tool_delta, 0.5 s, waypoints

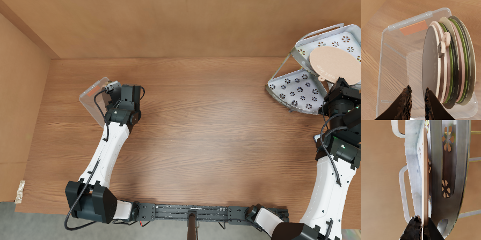R 452 592 277, 29 24 92, -11 97 -22, 4. L -317 743 285, -62 63 47, 76 33 56, 14. Camera 945, -6 96 27, 100 6 0

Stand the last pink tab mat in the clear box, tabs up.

R469470418518495499496 L507561459455527551510
